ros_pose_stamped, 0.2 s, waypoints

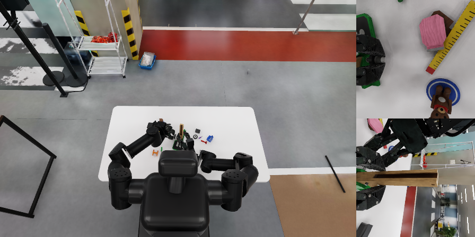R 513 -27 91, 91 33 -26, 34 -94 0, 31. L 526 33 24, 19 -33 -92, 92 -25 28, 14. Camera -189 -4 1384, 54 0 -84, 1 -100 1
right_pose: {position: {x: 0.5127, y: -0.0273, z: 0.0909}, orientation: {x: -0.783, y: -0.136, z: -0.598, w: 0.105}}
right_gripper: {position: 0.0310}
left_pose: {position: {x: 0.5256, y: 0.0326, z: 0.0242}, orientation: {x: 0.792, y: 0.580, z: -0.019, w: 0.193}}
left_gripper: {position: 0.0137}

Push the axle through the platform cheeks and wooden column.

right_pose: {position: {x: 0.5127, y: -0.0272, z: 0.0909}, orientation: {x: -0.783, y: -0.136, z: -0.597, w: 0.105}}
right_gripper: {position: 0.0000}
left_pose: {position: {x: 0.5234, y: 0.0256, z: 0.0242}, orientation: {x: 0.792, y: 0.578, z: -0.020, w: 0.193}}
left_gripper: {position: 0.0000}
